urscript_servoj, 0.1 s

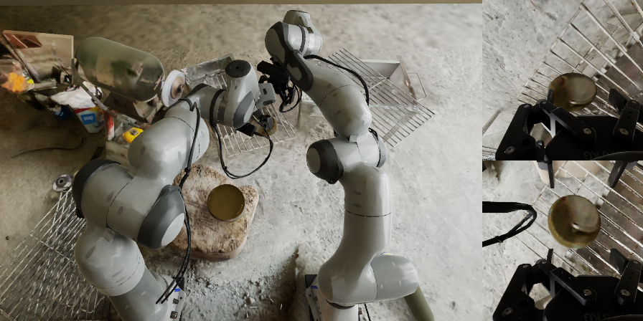R joints 4 49 13 -44 8 73 53, 642 -111 284, -40 21 -89, 57 82 -7, 88. L joints -49 9 18 -111 -10 135 10, 553 -47 291, 18 -19 -96, 57 82 -6, 88. Camera -103 29 1158, 50 -2 -87, -2 -100 1
servoj([0.0726, 0.8615, 0.2277, -0.7765, 0.1414, 1.2706, 0.9170]) # right
rq_move(0) # right
servoj([-0.8634, 0.1601, 0.3202, -1.9455, -0.1749, 2.3498, 0.1763]) # left
rq_move(0) # left

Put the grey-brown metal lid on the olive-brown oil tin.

servoj([0.0539, 0.7691, 0.2283, -0.9795, 0.1512, 1.3781, 0.8963]) # right
servoj([-0.8687, 0.1627, 0.3133, -1.9866, -0.1774, 2.3934, 0.1710]) # left
